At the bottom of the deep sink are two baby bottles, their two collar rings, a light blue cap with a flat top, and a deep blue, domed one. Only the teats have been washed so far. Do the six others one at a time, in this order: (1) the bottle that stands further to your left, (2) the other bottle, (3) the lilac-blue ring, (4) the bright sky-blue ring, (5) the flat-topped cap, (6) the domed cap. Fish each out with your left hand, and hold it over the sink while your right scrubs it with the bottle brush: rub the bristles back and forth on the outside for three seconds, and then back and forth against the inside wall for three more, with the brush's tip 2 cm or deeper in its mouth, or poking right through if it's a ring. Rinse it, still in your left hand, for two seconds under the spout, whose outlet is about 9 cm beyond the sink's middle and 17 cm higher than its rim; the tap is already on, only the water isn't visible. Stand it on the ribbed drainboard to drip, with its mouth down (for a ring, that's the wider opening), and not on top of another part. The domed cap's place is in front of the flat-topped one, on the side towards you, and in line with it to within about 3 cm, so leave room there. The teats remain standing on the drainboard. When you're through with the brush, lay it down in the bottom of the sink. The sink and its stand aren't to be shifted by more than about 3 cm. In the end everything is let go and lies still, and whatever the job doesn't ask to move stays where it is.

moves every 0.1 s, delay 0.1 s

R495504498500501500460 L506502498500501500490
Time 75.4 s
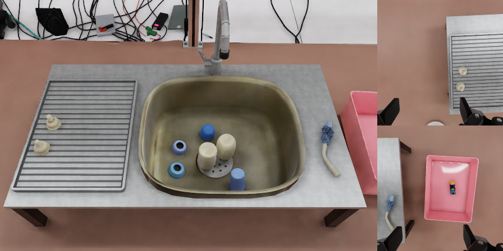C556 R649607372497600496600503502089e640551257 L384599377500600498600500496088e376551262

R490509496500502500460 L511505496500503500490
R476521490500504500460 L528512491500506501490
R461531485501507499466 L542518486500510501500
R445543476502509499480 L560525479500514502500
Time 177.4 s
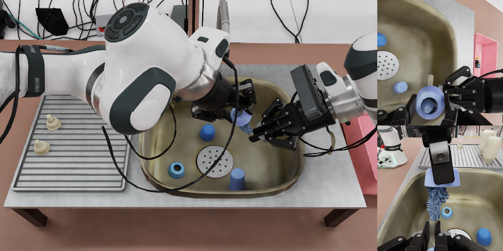C556 R541656346419558495493499600012e633552258 L534640351555581518582443504044e403559276

R504497495
R502494497
R499489498
R497486499
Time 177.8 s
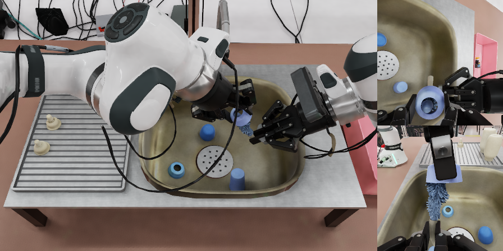C556 R541657346419558494493499600012e633552258 L534640351555581518582443504044e403559276

R496485500
R496484500
R498488498
R500492496
R503496495
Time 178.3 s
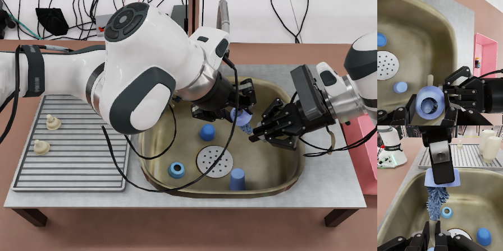C556 R541656346418558495493499600012e633552258 L534640351555581518582443504044e403559276

R505499494
R505499494
R505498495
R502493497
R499489498
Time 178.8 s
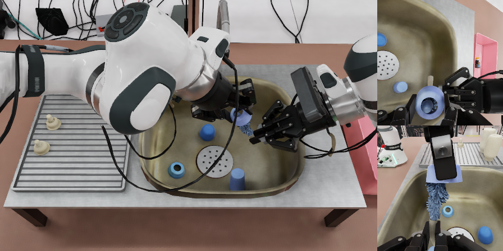C556 R541657346419558495493499600012e633552258 L534640351555581518582443504044e403559276

R497486499
R495484500
R496486500
R497488499
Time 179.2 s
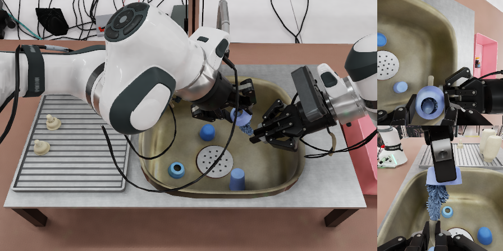C556 R541656346419558495493499600012e633552258 L534640351555581518582443504044e403559276

R500494498
R502498496
R504501502503498501490
R506504508507495501490
R512515513510494501490
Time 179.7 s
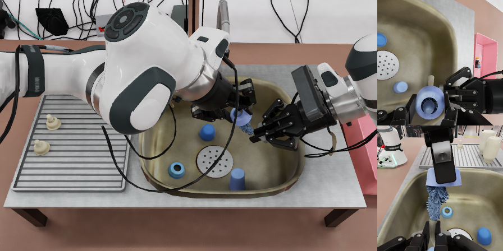C556 R541656346418558495492497600012e633552258 L534640351555581518582443504044e403559276

R518526515510493501490
R518530513506495501490
R516529509502497501490
R509518505
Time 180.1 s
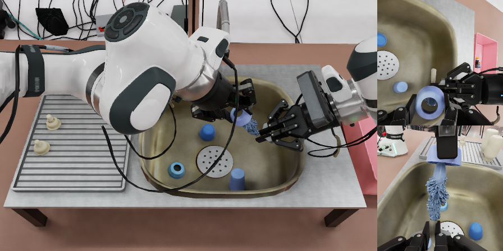C556 R547662349419559497487488598012e632552261 L534640351555581518582443504044e403559276

R503507503
R499499502
R498495502500499503490
R498495502500499503490
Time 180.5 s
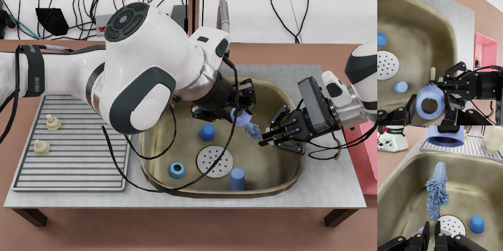C556 R549666350420560496486488598012e631553264 L534640351555581518582443504044e403559276

R498495502500499503490
R499496502
R499497503
R499499502
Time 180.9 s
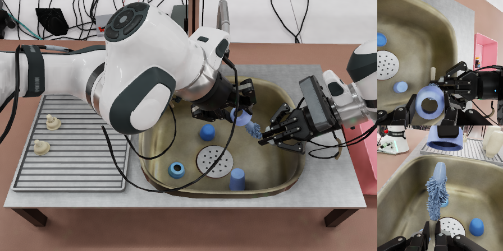C556 R549665350418558495486488598012e631553264 L534640351555581518582443504044e403559276

hold
R498502500
R499503499
R499503500
hold
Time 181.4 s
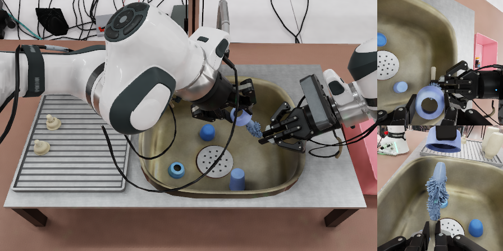C556 R548665350418557495486488598012e631553264 L534640351555581518582443504044e403559276

hold
hold
hold
hold
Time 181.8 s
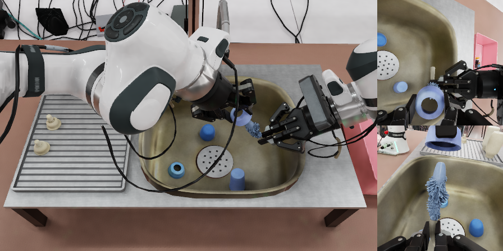C556 R548665350418557495486488598012e631553265 L534640351555581518582443504044e403559276

hold
R503503499 L499501502502501501490
R506508499 L499501504504502502490
R513499490 L497501510511505505490
R519489481499500498490 L495502516517509508490
R524467469498501497490 L493502523525512512490
R529447457498501495490 L493503528530515514490
